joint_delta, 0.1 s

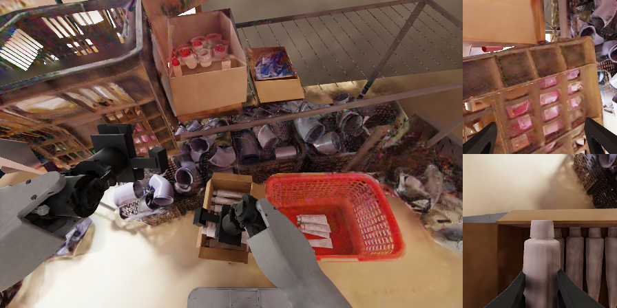R joints 8 -7 35 111 65 -43 86, 319 97 713, -3 44 -90, 99 -10 -8, 24. L joints -20 73 -2 -141 -21 47 29, 457 281 987, 82 -7 -56, -57 -4 -82, 78. Torso joints -346. Base. Head 0 58. Camera 163 60 1421, 52 0 -85, 0 -100 0

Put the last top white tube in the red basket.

R498503495507516504510487 B500500500
